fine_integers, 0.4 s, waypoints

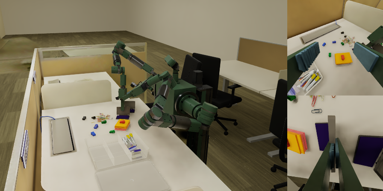R 394 -206 54, 13 25 -96, -40 -87 -28, 3. L 444 53 250, 63 -54 -55, -65 -76 1, 73. Base. Head -18 46. Camera 902 1462 791, -35 -87 -34, -93 38 0
39360,-20562,5439,-27972,6164,-1005,276,44366,5294,24951,23597,-8583,12607,7271,0,0,0,-3127,8033

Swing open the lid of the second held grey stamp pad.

39296,-20441,5378,-28004,6123,-1010,1957,44358,5297,24948,23582,-8596,12594,7234,0,0,0,-3118,8009
